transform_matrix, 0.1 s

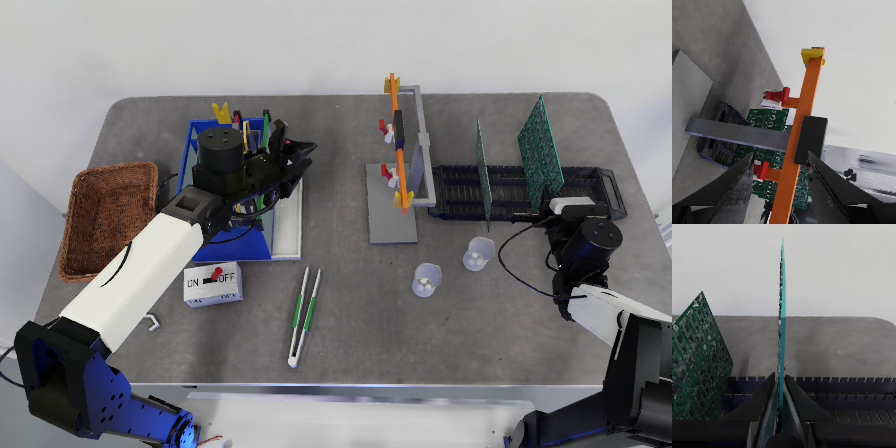R 457 -377 168, 98 -1 -18, -1 -100 -1, 2. L 443 81 286, 66 -65 -37, 27 -26 93, 31. Camera -7 5 870, 47 4 -88, 4 -100 -2
right matrix: 0.180 -0.011 0.984 0.457 -0.009 -1.000 -0.009 -0.377 0.984 -0.007 -0.180 0.168; gripper: 0.002
left matrix: 0.698 0.266 0.665 0.443 0.716 -0.256 -0.649 0.081 -0.002 0.929 -0.370 0.286; gripper: 0.031

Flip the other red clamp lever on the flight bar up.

right matrix: 0.159 0.006 0.987 0.458 0.000 -1.000 0.006 -0.376 0.987 -0.001 -0.159 0.156; gripper: 0.000
left matrix: 0.698 0.266 0.665 0.443 0.716 -0.256 -0.649 0.081 -0.002 0.929 -0.369 0.286; gripper: 0.032
